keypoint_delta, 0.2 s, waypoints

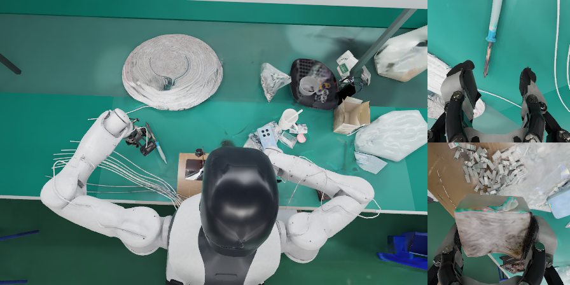R 227 1210 243, -2 100 1, 37 0 93, 88. L -325 1172 392, 20 98 4, -74 18 -65, 57. Camera 1330, 1 95 31, 100 -1 0

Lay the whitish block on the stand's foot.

R438503479527500533475500463 L500500500503499503497501497
